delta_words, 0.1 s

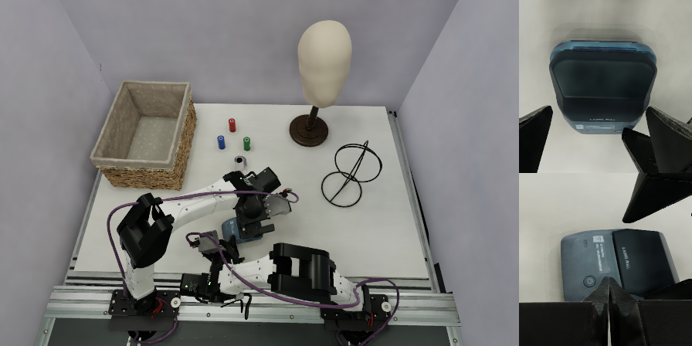R -82 933 320, 5 21 98, 89 -45 5, 0. L -39 928 366, 18 98 5, 23 1 -97, 86. Camera 991, 0 86 51, 100 0 0

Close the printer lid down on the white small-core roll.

R right 4 down 29 near 5 tipnear 6 tipright 1 L right 3 cw 1 tipright 1 close 1
